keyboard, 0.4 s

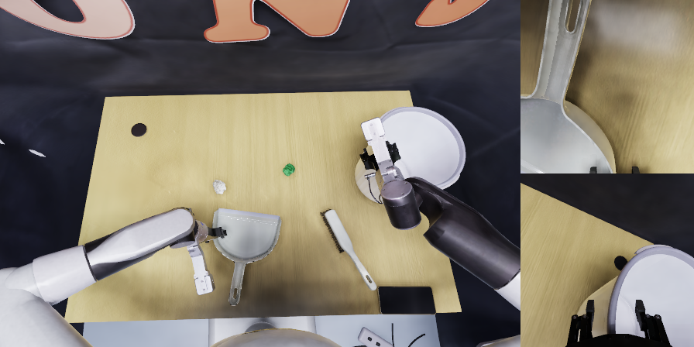R 316 731 339, 15 62 77, 89 -43 17, 51. L -145 944 136, 16 99 4, -95 17 -26, 43. Camera 982, 0 94 35, 100 0 0

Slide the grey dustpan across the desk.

L> w1 x43
